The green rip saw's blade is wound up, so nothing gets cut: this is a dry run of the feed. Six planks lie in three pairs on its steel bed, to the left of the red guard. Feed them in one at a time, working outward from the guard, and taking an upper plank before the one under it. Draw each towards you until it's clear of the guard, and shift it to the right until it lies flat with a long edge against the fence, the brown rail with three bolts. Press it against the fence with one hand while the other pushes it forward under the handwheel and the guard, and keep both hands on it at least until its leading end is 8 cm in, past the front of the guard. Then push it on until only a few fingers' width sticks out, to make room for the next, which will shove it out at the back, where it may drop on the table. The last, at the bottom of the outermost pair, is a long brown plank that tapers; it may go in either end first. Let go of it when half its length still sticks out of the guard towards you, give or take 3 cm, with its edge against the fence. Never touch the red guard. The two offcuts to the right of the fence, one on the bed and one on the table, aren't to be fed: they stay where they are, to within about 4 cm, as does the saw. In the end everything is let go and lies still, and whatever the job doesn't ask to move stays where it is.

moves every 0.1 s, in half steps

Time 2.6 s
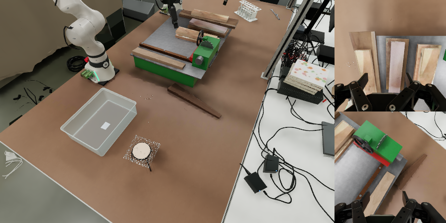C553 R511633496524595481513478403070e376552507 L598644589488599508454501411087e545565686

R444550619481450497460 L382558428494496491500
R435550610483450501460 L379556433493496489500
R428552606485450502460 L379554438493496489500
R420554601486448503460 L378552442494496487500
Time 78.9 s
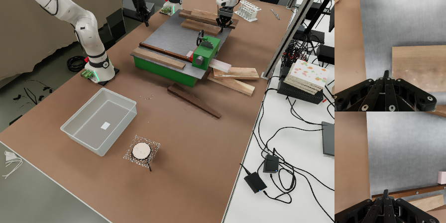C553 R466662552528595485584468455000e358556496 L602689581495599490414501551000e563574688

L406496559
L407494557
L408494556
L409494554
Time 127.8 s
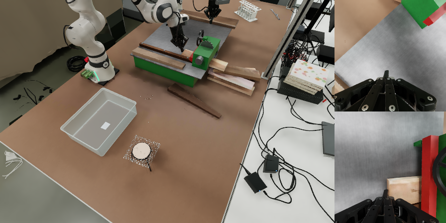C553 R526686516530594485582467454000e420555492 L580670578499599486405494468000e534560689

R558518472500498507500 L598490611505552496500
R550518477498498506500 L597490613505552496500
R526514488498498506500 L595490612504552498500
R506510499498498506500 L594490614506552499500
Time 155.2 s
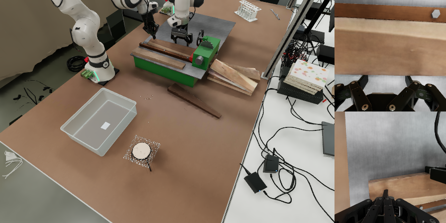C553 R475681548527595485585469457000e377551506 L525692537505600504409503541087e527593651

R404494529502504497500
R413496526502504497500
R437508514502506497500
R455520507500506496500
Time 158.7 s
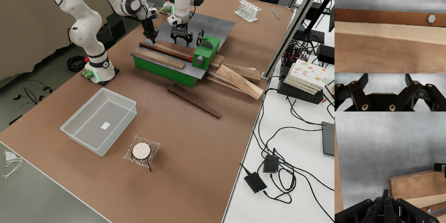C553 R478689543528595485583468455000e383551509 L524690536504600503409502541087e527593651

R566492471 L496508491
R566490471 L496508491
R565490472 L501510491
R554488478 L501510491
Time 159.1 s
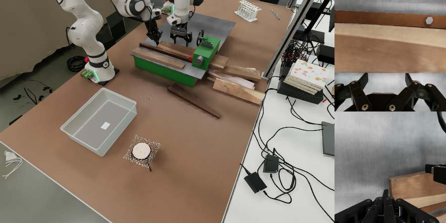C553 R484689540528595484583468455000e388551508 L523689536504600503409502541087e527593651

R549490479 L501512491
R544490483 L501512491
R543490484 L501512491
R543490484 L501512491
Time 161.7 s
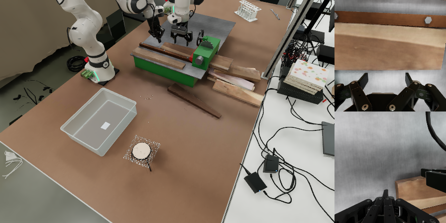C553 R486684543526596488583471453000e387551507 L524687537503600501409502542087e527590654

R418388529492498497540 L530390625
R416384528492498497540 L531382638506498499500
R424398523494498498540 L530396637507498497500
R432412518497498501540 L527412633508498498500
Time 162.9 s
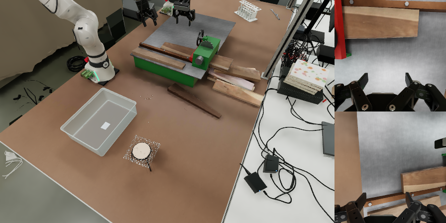C553 R472663550529594485583467454088e359556501 L527663556503600501409502541087e527568673

R480494502498498506500 L514500545507498500500
R487494501 L509500534
R494496501 L503500521
L499502509
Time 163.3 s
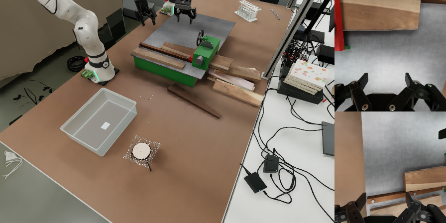C553 R470662551528595485584468455088e358556500 L529663561503600503408502540087e527566676

hold
L498504496
L500502496
L502502494
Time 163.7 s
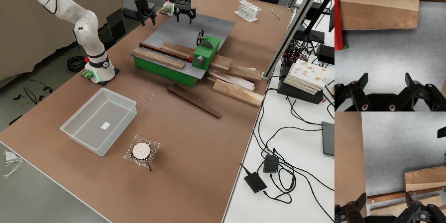C553 R470662551528595485584468455088e358556500 L529663562503600504409501541087e527566676

L502502494
L502502494
L502502494
L502502494
L500500493
L500500493
L500500493
L500500493
L500502493
L500502496
hold
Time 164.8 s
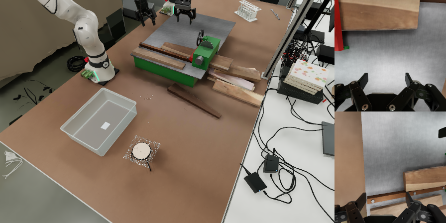C553 R470662550527595484584469455088e358556500 L529663561503600503409501541087e527566676

hold
hold
hold
hold
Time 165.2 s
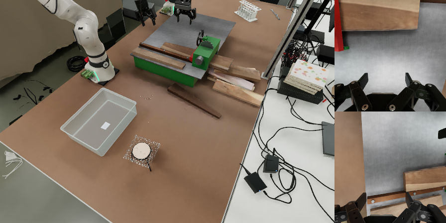C553 R470662550527595485584469455088e358556500 L529663561503600503409501541087e527566676

hold
hold
hold
hold
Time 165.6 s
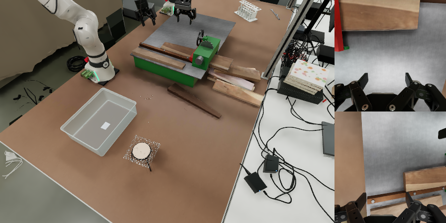C553 R470662551527595484584469455088e358556500 L529663561503600503409501541087e527566676

hold
hold
hold
hold
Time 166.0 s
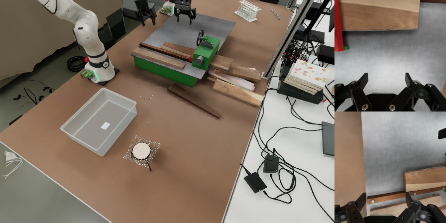C553 R470662551527595484584469455088e358556500 L529663561503600503409501541087e527566676

done
